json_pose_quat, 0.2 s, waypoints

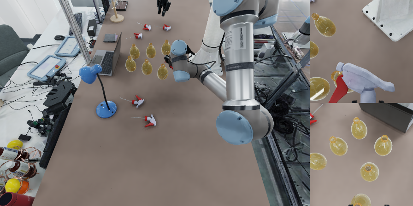R 372 -182 338, 20 29 -94, 56 -82 -13, 49. L 287 272 226, 2 -51 -86, -81 50 -31, 35. Camera 368 1117 1009, 3 -58 -82, -100 -3 -1
{"right": {"position": [0.372, -0.182, 0.338], "rotation": [0.110, -0.942, -0.282, -0.142], "gripper": 0.049}, "left": {"position": [0.287, 0.272, 0.226], "rotation": [0.111, 0.438, -0.860, 0.239], "gripper": 0.035}}

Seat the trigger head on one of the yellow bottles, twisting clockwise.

{"right": {"position": [0.358, -0.128, 0.375], "rotation": [0.114, -0.944, -0.286, -0.122]}, "left": {"position": [0.289, 0.214, 0.266], "rotation": [0.148, 0.510, -0.797, 0.289], "gripper": 0.016}}
